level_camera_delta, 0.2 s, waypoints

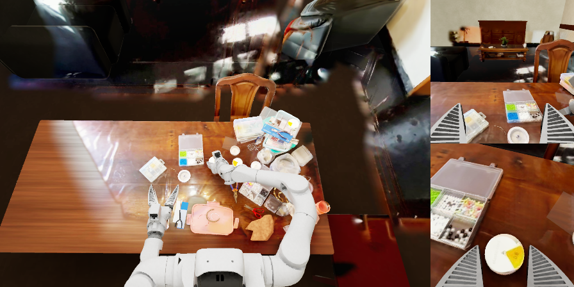R 8 1381 524, -21 83 52, 93 0 37, 72. L -237 1137 294, 1 35 94, 100 -1 -1, 119. Camera 1415, 1 91 42, 100 -1 0

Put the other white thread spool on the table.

R501471501500500500501
